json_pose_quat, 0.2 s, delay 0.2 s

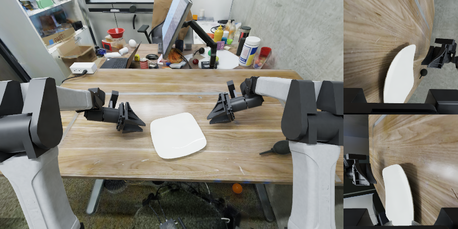R 431 -126 67, 6 89 -44, 8 -45 -89, 32. L 391 157 68, 23 -87 -44, 9 -43 90, 32. Camera 13 24 542, 69 2 -73, 2 -100 -1
{"right": {"position": [0.431, -0.126, 0.067], "rotation": [0.525, -0.850, -0.015, -0.048], "gripper": 0.032}, "left": {"position": [0.391, 0.157, 0.068], "rotation": [0.523, 0.843, 0.100, 0.074], "gripper": 0.032}}

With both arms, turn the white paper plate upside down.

{"right": {"position": [0.421, -0.122, 0.058], "rotation": [0.538, -0.843, 0.001, -0.012]}, "left": {"position": [0.389, 0.155, 0.061], "rotation": [0.533, 0.837, 0.112, 0.055], "gripper": 0.031}}
